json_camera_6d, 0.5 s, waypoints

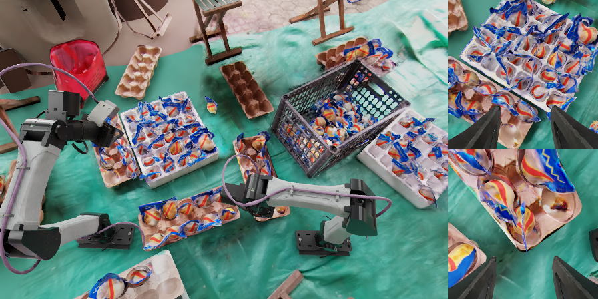R 125 193 836, 20 30 93, 93 25 -28, 51. L -360 -61 788, 29 -7 95, 85 47 -23, 46. Camera 966, 2 -47 -88
{"right": {"position": [0.125, 0.193, 0.836], "rotation": [0.317, -0.920, 0.232, 0.927, 0.248, -0.282], "gripper": 0.051}, "left": {"position": [-0.360, -0.061, 0.788], "rotation": [0.432, -0.879, -0.200, 0.852, 0.471, -0.228], "gripper": 0.046}}

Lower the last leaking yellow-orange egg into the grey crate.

{"right": {"position": [0.139, 0.223, 0.891], "rotation": [0.210, -0.946, 0.245, 0.970, 0.170, -0.175], "gripper": 0.032}, "left": {"position": [-0.360, -0.061, 0.788], "rotation": [0.432, -0.879, -0.200, 0.852, 0.471, -0.228], "gripper": 0.047}}
